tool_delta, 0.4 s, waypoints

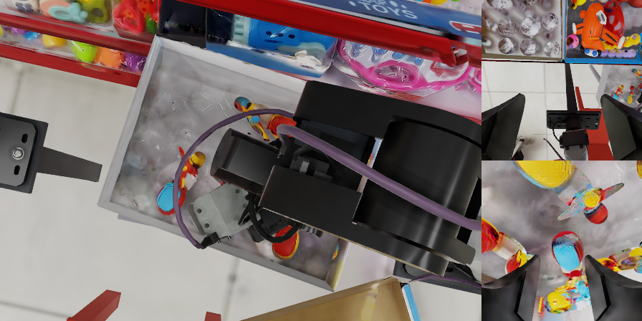R 86 891 33, -23 97 -2, -46 -9 88, 52. L -286 410 351, 9 89 44, 98 -1 -19, 87. Camera 948, 4 100 7, 100 -4 0

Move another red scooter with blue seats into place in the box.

R499505513499500500501 L500500500
